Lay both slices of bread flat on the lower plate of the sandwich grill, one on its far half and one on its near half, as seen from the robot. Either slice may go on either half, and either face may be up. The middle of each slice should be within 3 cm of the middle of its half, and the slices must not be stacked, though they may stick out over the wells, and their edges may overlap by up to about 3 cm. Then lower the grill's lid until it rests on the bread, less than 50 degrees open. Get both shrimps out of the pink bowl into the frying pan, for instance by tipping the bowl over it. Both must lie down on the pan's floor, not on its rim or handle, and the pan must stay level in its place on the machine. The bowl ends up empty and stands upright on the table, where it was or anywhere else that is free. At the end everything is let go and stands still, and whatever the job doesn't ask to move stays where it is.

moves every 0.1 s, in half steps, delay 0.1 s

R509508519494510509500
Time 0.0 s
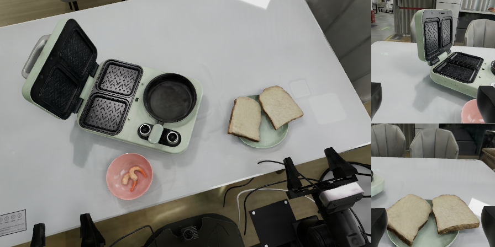C571 R572647283474512596596494526084 L433646246476507597597497525084

R519516538485518517500
R531526562470530534490
R541530579461538546490
R547532587463542561485
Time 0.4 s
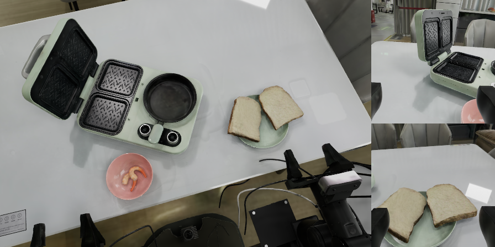C571 R575652289482525595598505517078 L433646246476507597597497525084

R545514587477542562490
R535496571490528553495
R529500570494522561491
R526512573491520574491
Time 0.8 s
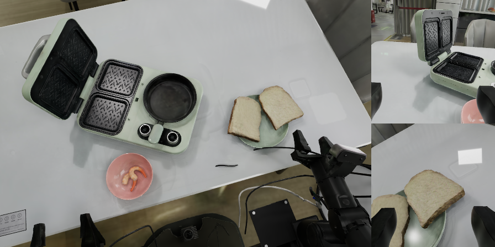C571 R583659300495540592593536489065 L433646246476507597597497525084

R524522575487520588490
R526520573490520591494
R528520567491518589495
R527518563494516585500
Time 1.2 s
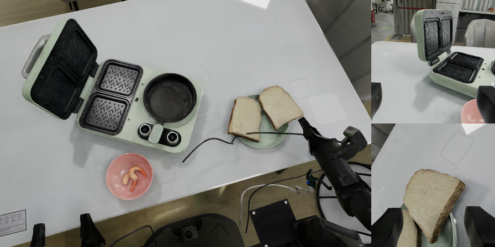C571 R586667309486547587564571472054 L433646246476507597597497525084

R523512554497514574500
R521506545498510562500
R517494531503506536500
R513482522506504516500
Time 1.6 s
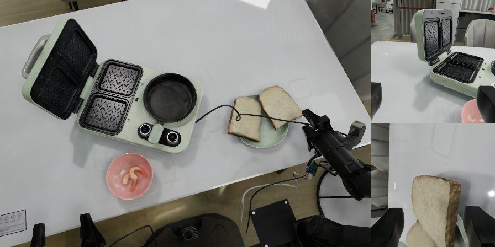C571 R589673316474546585527588461052 L433646246476507597597497525084

R510478515508502502500
R513476514509502496500
R513476514510502494500
R513476514510502494500
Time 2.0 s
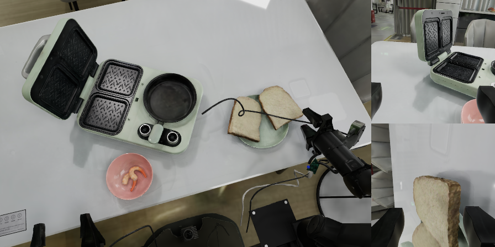C571 R589674317472545585521589460052 L433646246476507597597497525084

R511478511509500496500
R508482508507500496500
R503488505505500497500
R499494502
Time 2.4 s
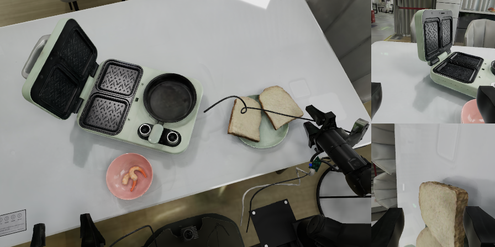C571 R591672318473542586522590463052 L433646246476507597597497525084

hold
hold
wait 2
R494512500495496503500 L503510513495504505500
R487526501492494506500 L507518529487508511500
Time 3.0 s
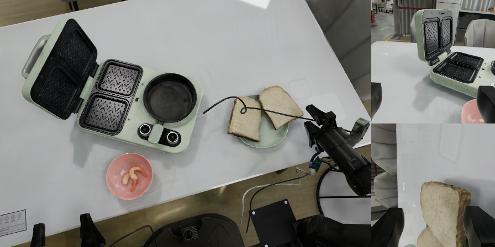C571 R590671318473542587523590463052 L433646246476507597597497525084

R483542502487492509500 L512532549471514515491
R477554502485490510500 L517540562458520518491
R477552508485490509500 L523546577457528515483
R478544513490490506500 L527538586461532513487
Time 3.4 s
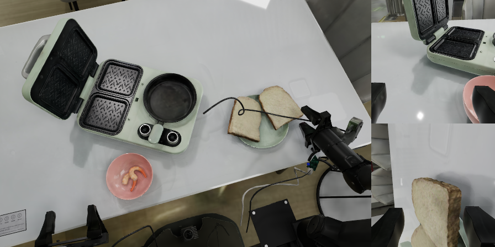C571 R588678319467546582521589459052 L435658252483533593598509515070

R482532522495494505500 L525512592479534503479
R490520516 L524500575490532491485
R489512520 L531512579487538478493
R488508524 L533524579482542466495
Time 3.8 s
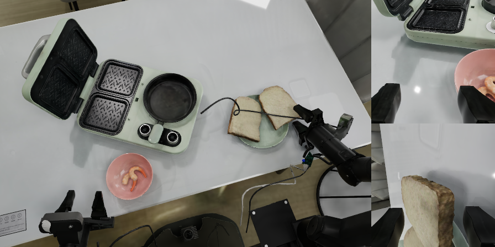C571 R586681322464547581521588458052 L439664262496546589599512498050

R486506529 L527528586480542458495
R489504524 L515520574484536459500
R493502517494502500500 L508514562489530464500
R495496509494502500491 L499498543497516479500
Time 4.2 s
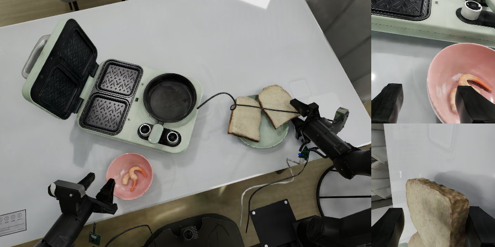C571 R583680327464546581521589460052 L445673271529556577595486474045

R496490507494502500491 L492486531503506490500
R494482507498502501480 L485478525506498500500
R494478507498502501484 L481476524508494502500
R493480504498502499478 L482476522510492503500
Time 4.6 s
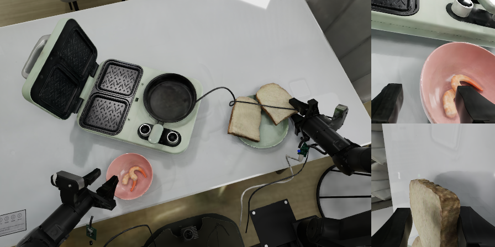C571 R582679328464547581520588458034 L447675273540556572592477467045

R493482504498500499485 L482476522510492503500
R495480503499502496484 L482478520508494502500
R497476503502502492491 L488482515506496502500
R499464502506506487495 L492488508
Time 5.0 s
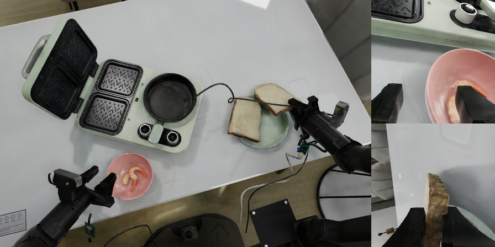C571 R581675329464546581521589458010 L445673275538555574592478468045

R503454503509510482500 L497494503
R506452502511512480500
R507454498511512480500
R507474496506508487500
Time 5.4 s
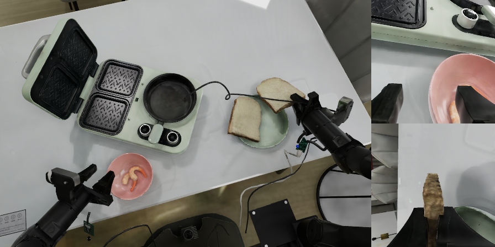C571 R580667330471544585528589464006 L444672276538554575593479469045

R505490495500506492500
R505502495
R503504495
R503504495
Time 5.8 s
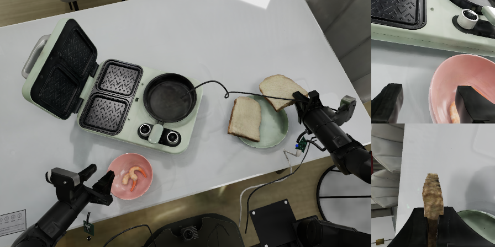C571 R581665330475543587531588465006 L444672276538554575593479469045

R503504495
R503502497
hold
hold
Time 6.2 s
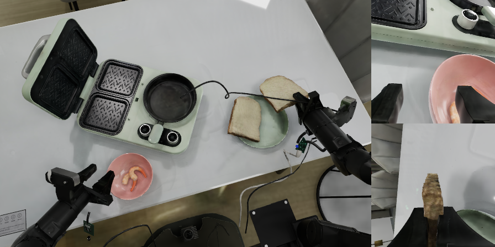C571 R581665329476544587531588464006 L444672276538554575593479469045

hold
hold
R470488511502496492500 L505510503500500500494
R441476521503492480500 L508520508500500500494
R401458536503488474500 L511532513500500500490
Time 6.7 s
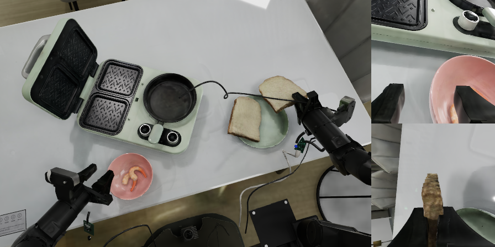C571 R578665330476545586534587464006 L444672277537554576593479470041

R380444547501488473500 L515542512499500502493
R361438548494486484500 L515542506498500501487
R351436547485486494500 L514536502498502501490
R345438546475480508500 L511528497498502501481
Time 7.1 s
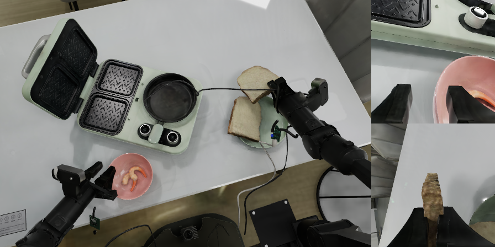C571 R558657336475549584546582466006 L445677279535554577593480471027

R338446542469476517500 L512522495498504499485
R353462533469472523500 L512514493500504500483
R391472523478472519500 L513510491500506500490
R380470522481466524500 L513508491
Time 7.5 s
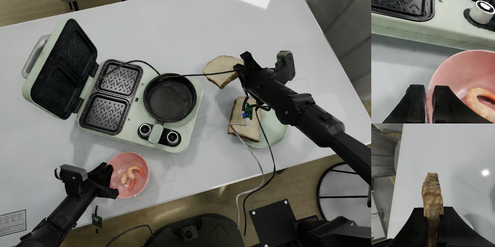C571 R534649343461558571542580457006 L445679280535554577594480472005

R355464526486460527500 L513500491498506499500
R332462526492454529500 L513490491497506497500
R322472517500454523500 L513472491497506497496
R321478512506458518500 L510456492
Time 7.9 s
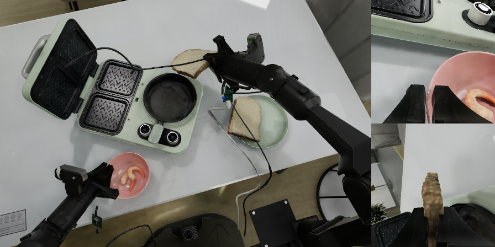C571 R511646349441556558537583459006 L446678280535554576594479472005

R322488507511464513500 L510448494
R326492501511466511500 L505448495499504502496
R338498496513468512500 L503468495
R352500496513472512500 L501486496
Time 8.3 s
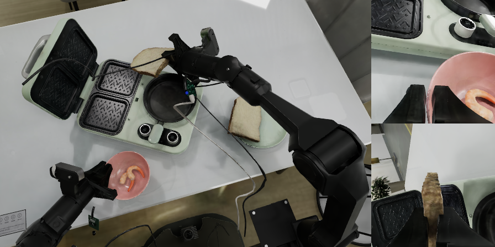C571 R482651353428550549538587468006 L447670279537553576593479469005

R382498491511478511500
R405494491510482511500
R438484494510486509500
R457474497508490508500
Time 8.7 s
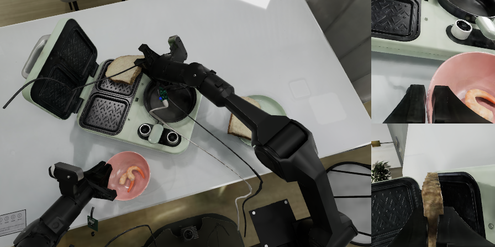C571 R463661353423546544538589474006 L447669279538554575593479469005

R474470495509492506500
R481472495507492506500
R487468493505492505500
R488466491505494505500
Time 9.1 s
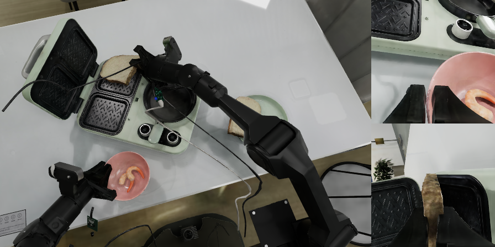C571 R460663355421544544537590477006 L447669279537554575593479469005

R491464487503494503500
R493464488506492502500
R493462486504492501500
R493462486504492501500
